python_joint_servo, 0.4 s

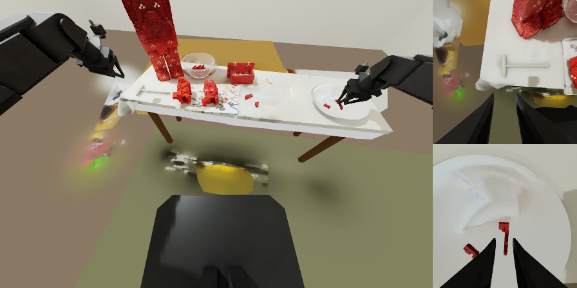R joints -74 55 86 -47 -90 -4 64, 655 -547 26, 21 -5 -98, -20 -98 1, 28. L joints 69 -54 -64 73 75 8 -70, 690 409 124, 42 -5 -91, -12 -99 0, 35. Torso joints 260. Base. Camera 219 27 397, 50 -1 -87, 0 -100 1
right.servo_j([-1.285, 0.952, 1.501, -0.829, -1.570, -0.074, 1.119])
right.gripper.move(0.028)
left.servo_j([1.213, -0.941, -1.113, 1.266, 1.307, 0.141, -1.227])
left.gripper.move(0.035)
torso.move(0.260)
base.move(0.000, 0.000, 0.000)

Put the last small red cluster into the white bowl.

right.servo_j([-1.282, 0.952, 1.489, -0.829, -1.570, -0.075, 1.117])
right.gripper.move(0.029)
left.gripper.move(0.036)
